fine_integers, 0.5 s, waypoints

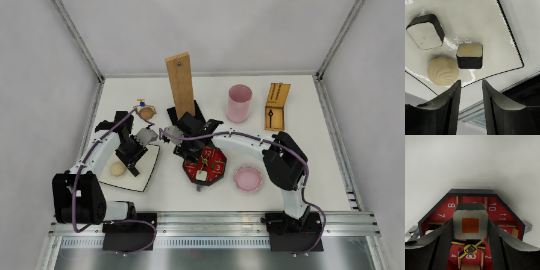R 241 78 98, 10 49 -87, 97 -22 -1, 41. L 212 313 99, 6 -7 -100, -71 -70 0, 27. Camera -160 2 970, 49 3 -87, 0 -100 -3
24144,7760,9801,-21548,-17139,-5645,4115,21179,31253,9932,28606,-11989,1279,2694

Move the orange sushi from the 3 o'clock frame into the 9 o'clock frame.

24130,7658,9162,-21589,-17150,-5641,0,20811,31377,9921,28601,-11903,997,2728
